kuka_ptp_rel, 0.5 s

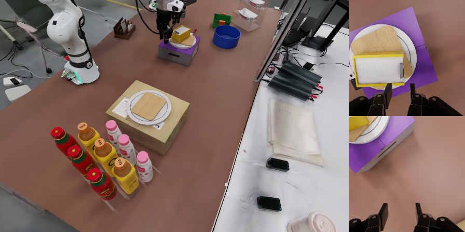R joints 26 -9 8 -134 3 125 -24, 393 -253 238, 0 2 -100, 85 -53 -2, 48. L joints -72 24 17 -92 -12 114 -34, 367 -39 241, -4 -4 -100, -28 -96 4, 29. Camera 846 -1122 841, -22 55 -80, 90 44 6

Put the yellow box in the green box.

R: PTP_REL {A1 -1.31, A2 -0.29, A3 -0.39, A4 -0.13, A5 0.61, A6 -1.04, A7 10.51}
L: PTP_REL {A1 0.31, A2 -0.25, A3 -0.46, A4 -0.25, A5 0.50, A6 0.20, A7 -0.16}
L: GRIP(29.6)
